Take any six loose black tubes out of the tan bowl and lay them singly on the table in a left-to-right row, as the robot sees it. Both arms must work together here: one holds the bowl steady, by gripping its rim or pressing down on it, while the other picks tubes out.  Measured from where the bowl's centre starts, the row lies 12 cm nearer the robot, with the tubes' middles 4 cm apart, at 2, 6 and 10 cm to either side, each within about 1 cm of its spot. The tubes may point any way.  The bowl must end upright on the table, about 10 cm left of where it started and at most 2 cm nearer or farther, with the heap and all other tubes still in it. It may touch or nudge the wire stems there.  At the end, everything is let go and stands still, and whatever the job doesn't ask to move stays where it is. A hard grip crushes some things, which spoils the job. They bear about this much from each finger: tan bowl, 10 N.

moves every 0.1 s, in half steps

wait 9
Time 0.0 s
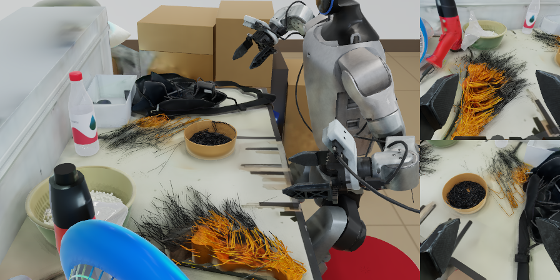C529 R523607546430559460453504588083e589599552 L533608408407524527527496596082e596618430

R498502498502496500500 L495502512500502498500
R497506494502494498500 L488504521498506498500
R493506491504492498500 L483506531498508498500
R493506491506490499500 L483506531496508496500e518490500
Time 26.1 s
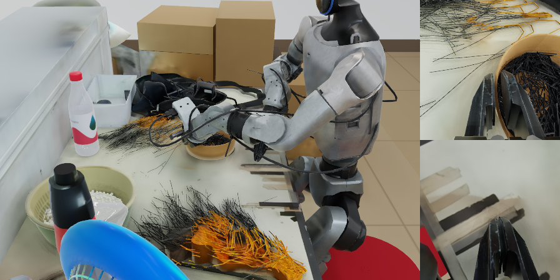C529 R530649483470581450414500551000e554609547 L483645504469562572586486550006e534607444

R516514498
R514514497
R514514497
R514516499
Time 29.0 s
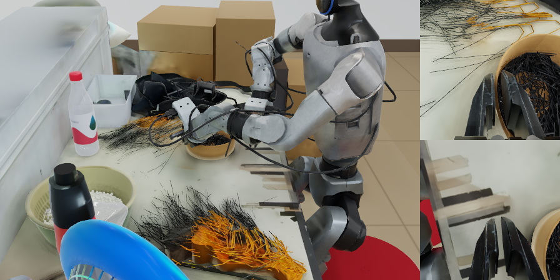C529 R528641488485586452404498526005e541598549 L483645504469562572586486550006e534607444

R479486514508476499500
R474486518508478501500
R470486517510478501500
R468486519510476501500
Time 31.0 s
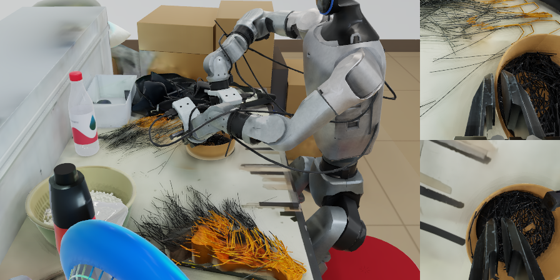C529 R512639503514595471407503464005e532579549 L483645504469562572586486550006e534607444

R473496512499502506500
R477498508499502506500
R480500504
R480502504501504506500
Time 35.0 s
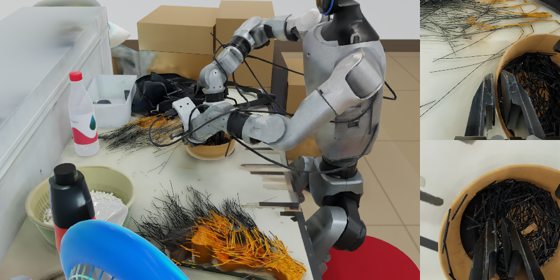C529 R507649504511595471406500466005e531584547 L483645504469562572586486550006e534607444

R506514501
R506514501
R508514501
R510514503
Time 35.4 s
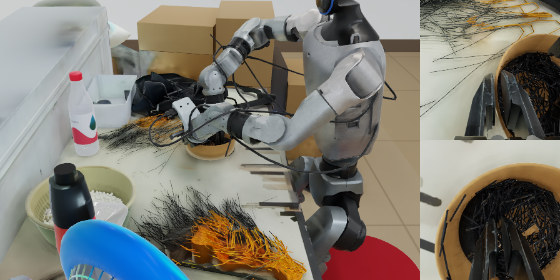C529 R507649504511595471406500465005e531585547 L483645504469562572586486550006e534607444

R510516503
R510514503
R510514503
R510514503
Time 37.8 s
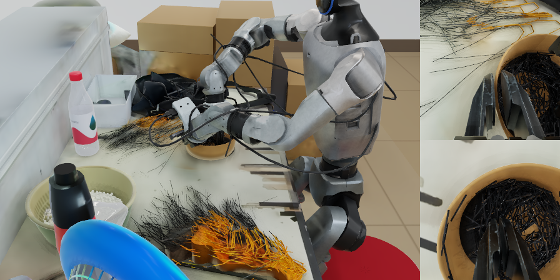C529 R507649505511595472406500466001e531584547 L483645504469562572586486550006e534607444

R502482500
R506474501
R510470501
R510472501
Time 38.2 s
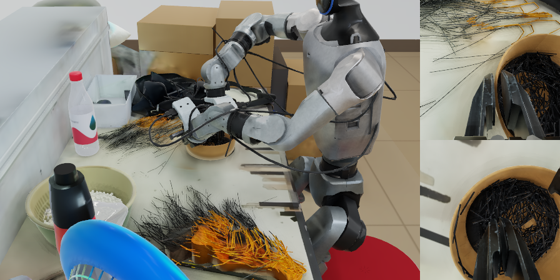C529 R508645505511595472406501466001e532582549 L483645504469562572586486550006e534607444

R508482497
R502492496
R500496498
hold
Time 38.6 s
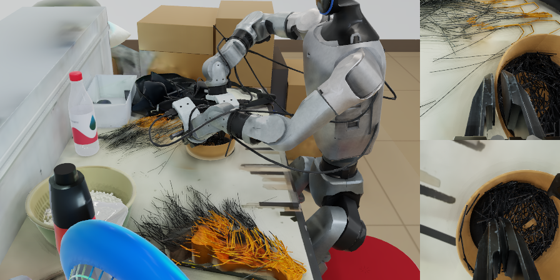C529 R509643505511595472406501466001e532580549 L483645504469562572586486550006e534607444

hold
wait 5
R502488496
R507478495
R509470493
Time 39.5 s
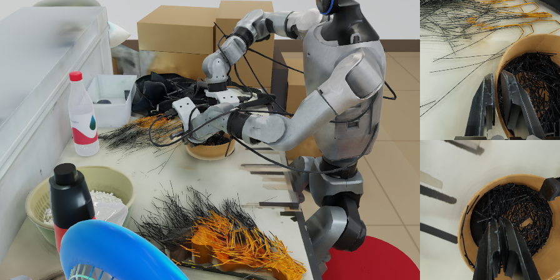C529 R509641505511595472406500466001e532579549 L483645504469562572586486550006e534607444

R511470491
R509476493
R515488487
R522496482
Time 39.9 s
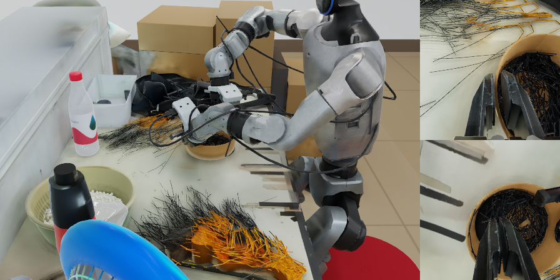C529 R511637503511595472406501466001e532577550 L483645504469562572586486550006e534607444

R526498478
R526500476
R524500476
R524502476
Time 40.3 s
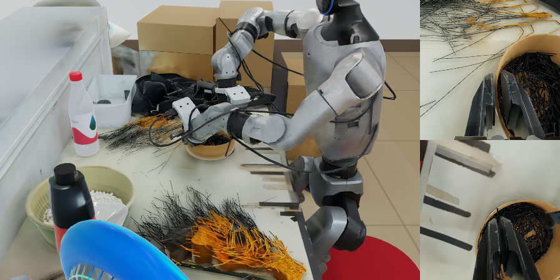C529 R516636499512595472406501466001e531578549 L483645504469562572586486550006e534607444

R524504476
R526504478
R524504478
R524504478
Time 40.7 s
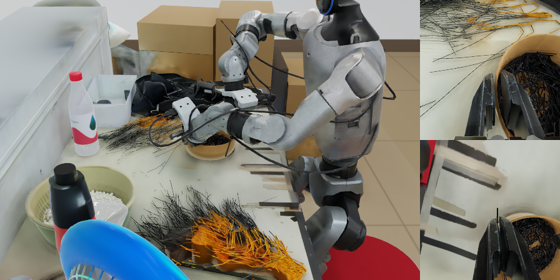C529 R520637495512595472406501466001e529580547 L483645504469562572586486550006e534607444

R524508478
R524512480
R524516482
R526518482
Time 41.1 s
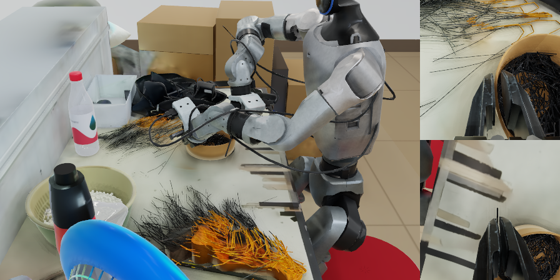C529 R523638491511595472406501465001e528582544 L483645504469562572586486550006e534607444

R524516482
R524518482
R524520484
R521520486
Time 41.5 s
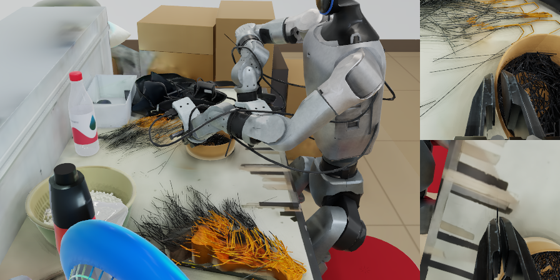C529 R528641487511595471406501466001e527587540 L483645504469562572586486550006e534607444

R521518486
R519518488
R519516490
R515518493
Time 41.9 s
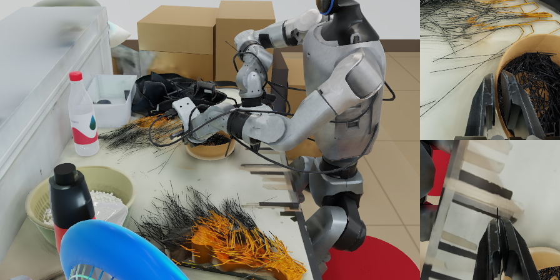C529 R530643485511595471406500466001e526590538 L483645504469562572586486550006e534607444

R513520495
R512522497
R508520499
R508518499
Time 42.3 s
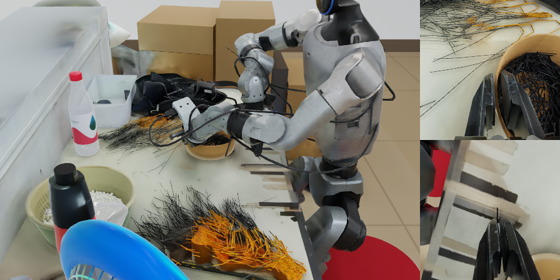C529 R531645484511595472406501466001e526592537 L483645504469562572586486550006e534607444

R508516497
R508516497
R508516497
R508516497
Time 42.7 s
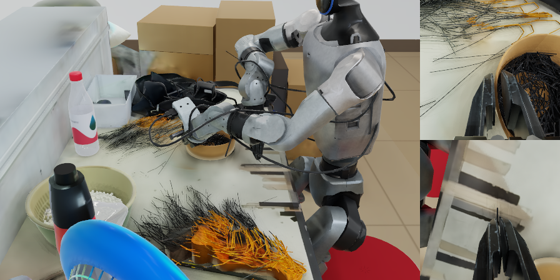C529 R532647484511595472406501467001e527593536 L483645504469562572586486550006e534607444

R508516497
R508514497
R508514497
R510512497
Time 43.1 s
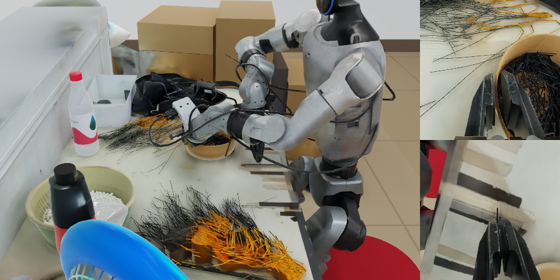C529 R532649484511595472406501467001e527594536 L483645504469562572586486550006e534607444

R508514499
R508514499
R508514499
R508512499500496498514
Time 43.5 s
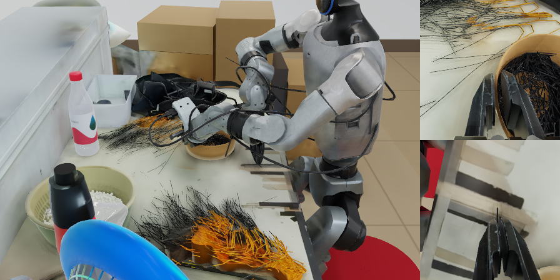C529 R532651484511595472406501467003e527595536 L483645504469562572586486550006e534607444

R508510499500496498514
R508506499500498498508
R508504499
R508504499
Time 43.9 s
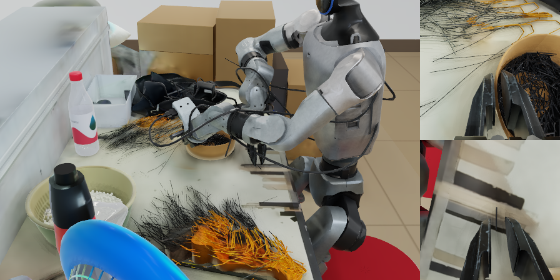C529 R532652484511595472406501467014e527595536 L483645504469562572586486550006e534607444

R508504499
R506502499
R504502500
hold
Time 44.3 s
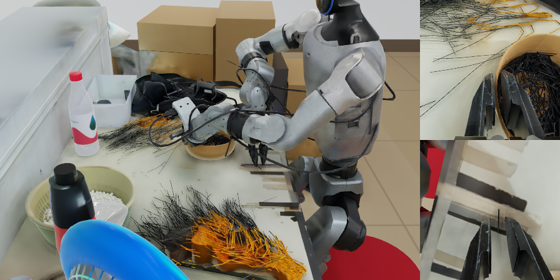C529 R533652483512595472406502466014e528595535 L483645504469562572586486550006e534607444

hold
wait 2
R500488500498502502500
R498476500498504502500
R498466500498508500500
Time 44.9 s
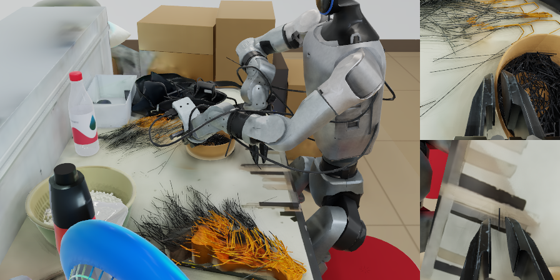C529 R533650483511595471406501466014e528595536 L483645504469562572586486550006e534607444

R496466502498508500500
R488468503494520501500
R483470506492532503500
R479474510490540503500
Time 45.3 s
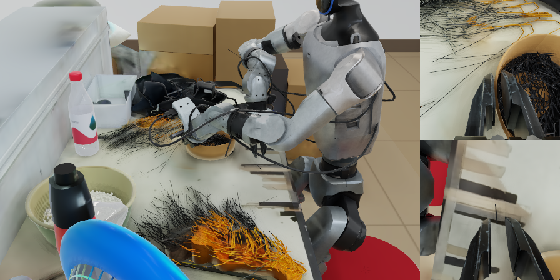C529 R532645484507594467402500480014e530597538 L483645504469562572586486550006e534607444

R471474511491540505500
R467476511489540505494e521514514
R467478511491540505494e519516510
R473478512490540503500
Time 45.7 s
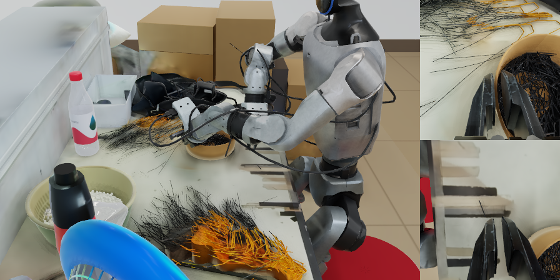C529 R527641486495592461400496504006e534600541 L483645504469562572586486550006e534607444

R473480514490540503500
R472480515490540501500
R473482514490540501500
R473484514490540499500
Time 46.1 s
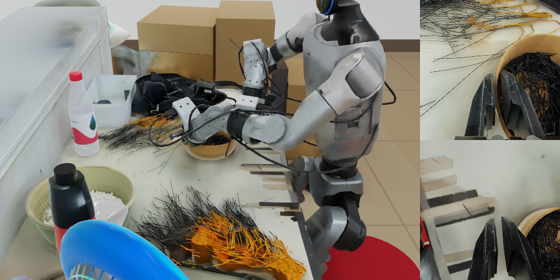C529 R522639488484590459404494526006e537602542 L483645504469562572586486550006e534607444

R475486514490540499500
R473488512488540501500e512486525
R473490510488540501500e511478531
R473496510488540501500
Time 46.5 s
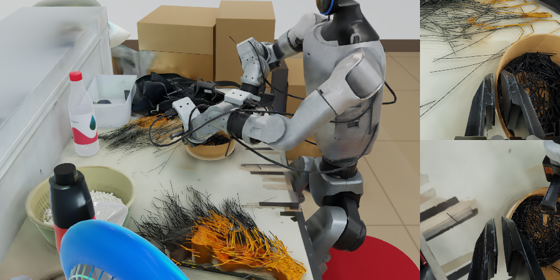C529 R516637491470587460415494552006e540601546 L483645504469562572586486550006e534607444

R477500506486540499500
R473500512488542501500
R467496513488542503500
R467496513488542503500e517504508
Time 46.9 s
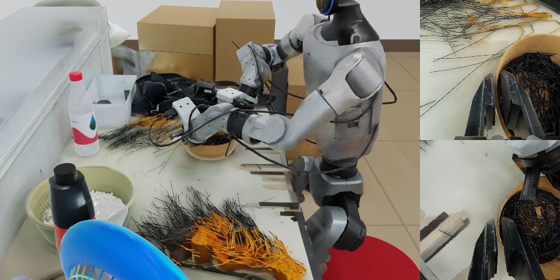C529 R512637493460584463430498571006e543602547 L483645504469562572586486550006e534607444

R467498511488540503500e516508503
R479498508492528501500
R485506507494514499500
R483508508498506500500
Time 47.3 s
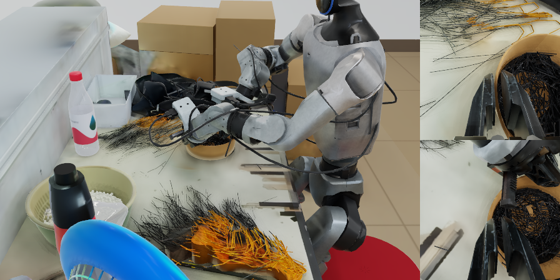C529 R508638494454582466441500581006e545603548 L483645504469562572586486550006e534607444

R481512508
R481512508
R483512506
R485510507
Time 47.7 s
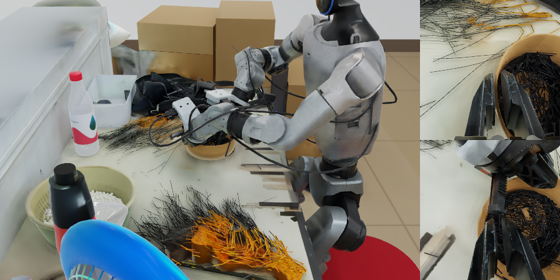C529 R505640496453582466442500581006e546604548 L483645504469562572586486550006e534607444

R489508505
R496508502
R498510502
R498512500
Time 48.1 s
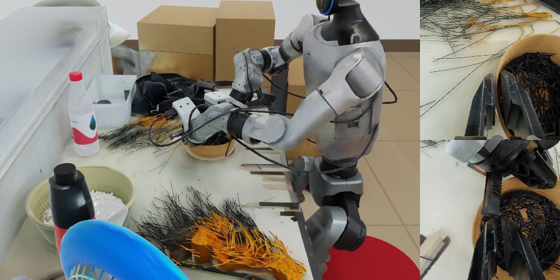C529 R504641496453582467442500581006e546604548 L483645504469562572586486550006e534607444

R498510500
R500510500
R500510500
R500512500
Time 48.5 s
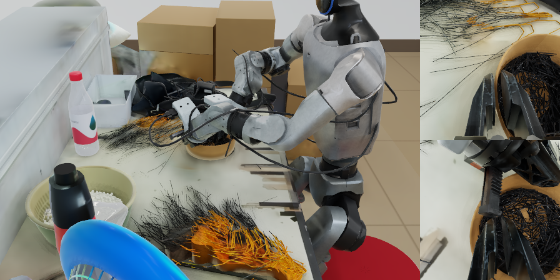C529 R504643496453582467442500581006e546604548 L483645504469562572586486550006e534607444

R500510498
R500508500
R500508498
R500510500
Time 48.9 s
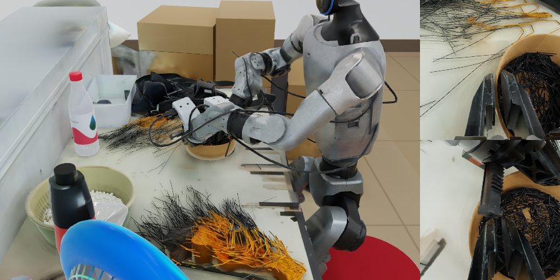C529 R504645496453582467442500581006e547605547 L483645504469562572586486550006e534607444

R502510500
R502510500
R500508498
R500504498
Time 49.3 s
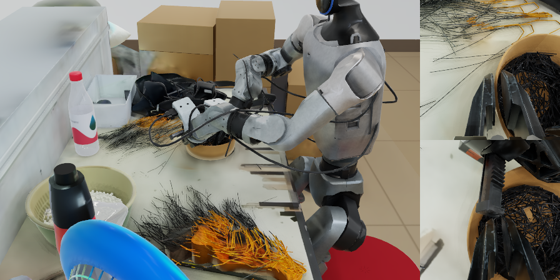C529 R504646496453582467442500581006e547605547 L483645504469562572586486550006e534607444

hold
hold
hold
R500504498
R500508498
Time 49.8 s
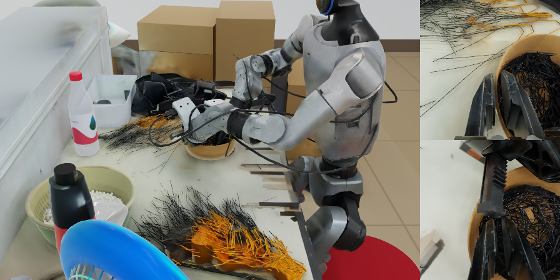C529 R504647496453582467442500581006e547605547 L483645504469562572586486550006e534607444

R500508498
R500508500
R500508500
R500508500
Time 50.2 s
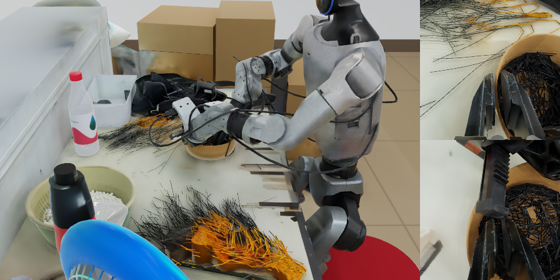C529 R504648496453582467442500581006e548606547 L483645504469562572586486550006e534607444

R500508500
R502508500
R504508500
R504508500
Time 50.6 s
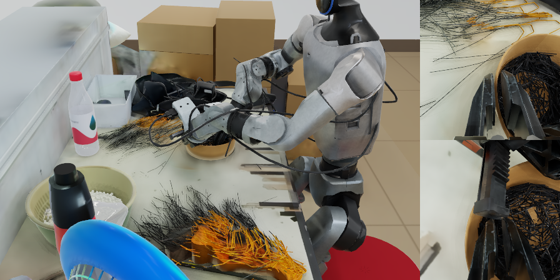C529 R504649496453581466442500582006e548606547 L483645504469562572586486550006e534607444

R504506502
R506506503
R506506501
R506504501
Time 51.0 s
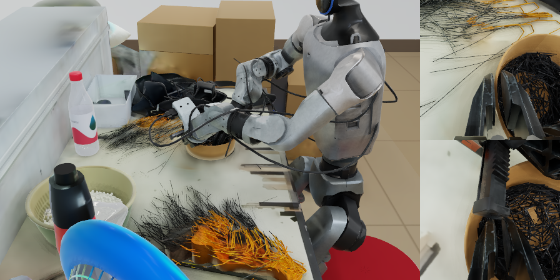C529 R504649496452581466442500582006e548606547 L483645504469562572586486550006e534607444

R506504503
R504504502
R504504502
R504504502
R502502502
R502502500
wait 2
R498498500
R498498500498500500495
R498498500498500500495
hold
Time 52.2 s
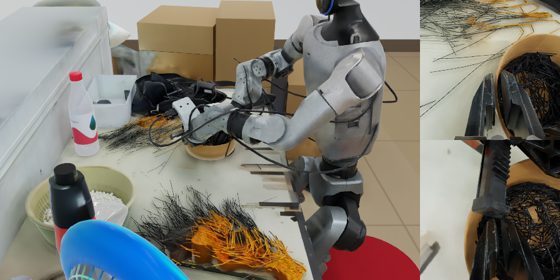C529 R504649496453581466442500581004e548606547 L483645504469562572586486550006e534607444

hold
hold
R500498500500502500508
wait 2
R500500498500500500508
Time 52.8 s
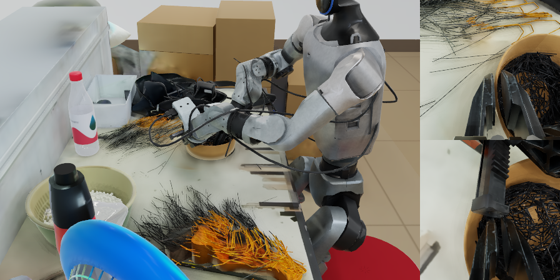C529 R504649496453582466442501582005e548606547 L484645504469562572586486549006e534607444

hold
R500500500500500500514
R498498500500500500510
R496496498498500502505
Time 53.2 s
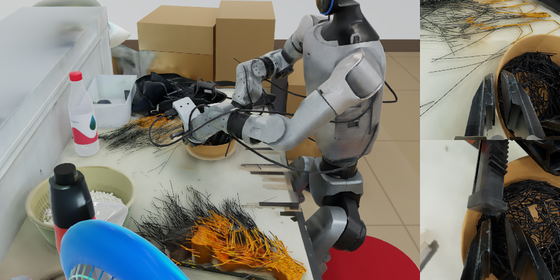C529 R504650497453582467442500582013e548606547 L484645505470562572586486549006e534607444

R498496496
R496496496
R498496496
R496492496
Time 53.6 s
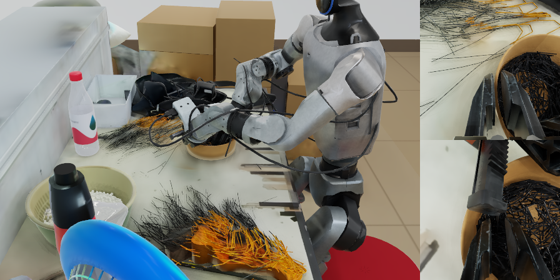C529 R504650496453582467442500582013e548606547 L484645505470562572586486549006e534607444

R496488498
R502478500
R506468503
R506474503
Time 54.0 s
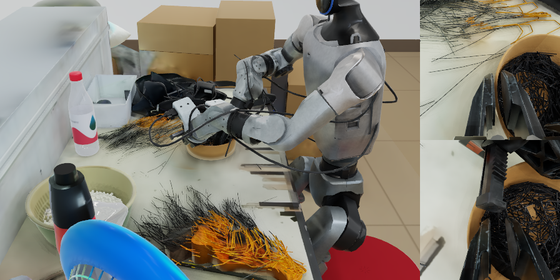C529 R505646496454582465442502581014e548605548 L484645505469562572586486549006e534607444

R507476507
R509474513
R511470515
R505480509
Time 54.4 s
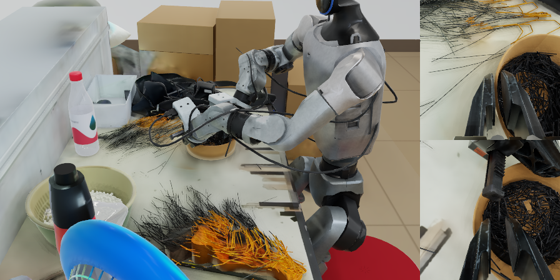C529 R507642497454582465441502581014e549604550 L484645505469562572586486549006e534607444

R500490504
R498496504
R498496504
R495498506
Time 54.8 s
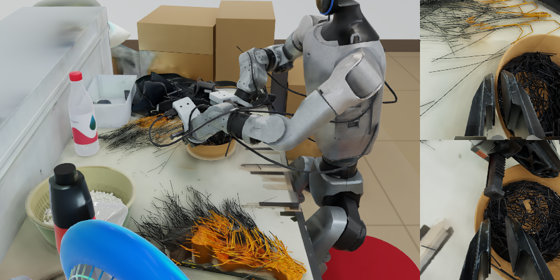C529 R508642498454582465441502581014e549603550 L484645505469562572586486549006e534607444

R496498504
R498500504
R498500504
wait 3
R498504500
R496506498
R494508497
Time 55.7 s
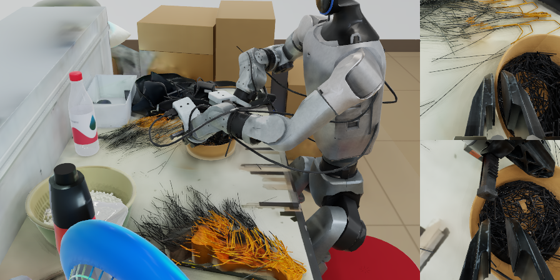C529 R507642498453582466442500582014e549603550 L484645505469562572586486549006e534607444

R497510494
R495508491500500500493
R495508491500500500493
R495508491
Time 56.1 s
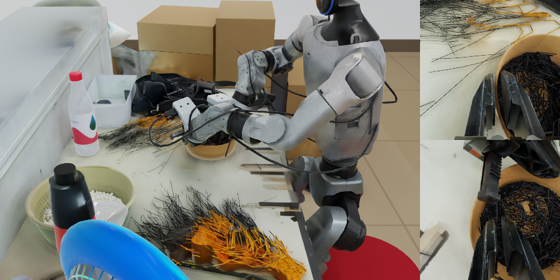C529 R506644498453582467443501582005e549604549 L484645505469562572586486549006e534607444

R495510493
R493508491
R495506491
R495506491
